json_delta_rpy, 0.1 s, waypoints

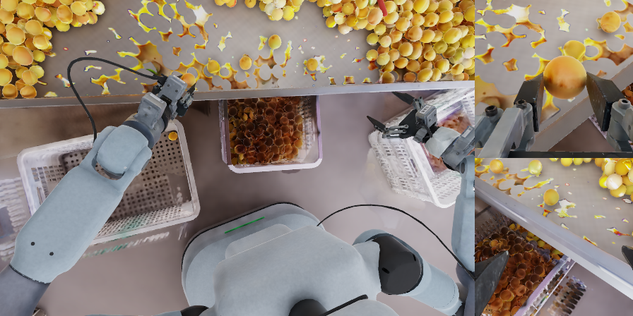R 304 -447 531, 75 30 -59, 39 -92 3, 101. L 532 38 518, 45 -59 -67, -79 -61 0, 36. Camera 348 91 1318, -6 -13 -99, -34 -93 15

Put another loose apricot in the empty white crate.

{"left": {"position": {"x": -38.2, "y": 21.3, "z": -8.9}, "rotation": {"roll": 0.2, "pitch": 0.0, "yaw": -1.4}, "grip": 0.32}}
